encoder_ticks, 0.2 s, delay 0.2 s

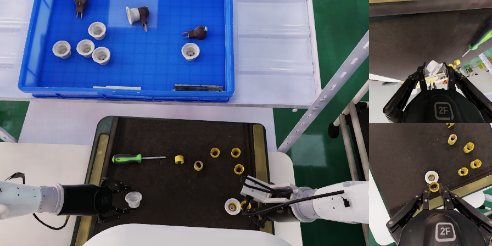R joints 84 -45 -80 67 -84 -56 35, 418 -190 107, 13 38 -91, 94 -33 0, 23. L joints -72 51 73 -38 52 58 -146, 416 139 74, 19 -65 -74, 97 2 23, 47. Camera 222 -29 1033, 43 3 -90, 7 -100 0
3007,1538,1138,2815,1094,1414,2445,23,1233,2624,2877,1620,2639,2710,388,47

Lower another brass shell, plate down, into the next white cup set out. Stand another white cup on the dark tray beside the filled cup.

3007,1538,1138,2815,1094,1414,2445,11,1242,2653,2867,1682,2629,2725,429,32
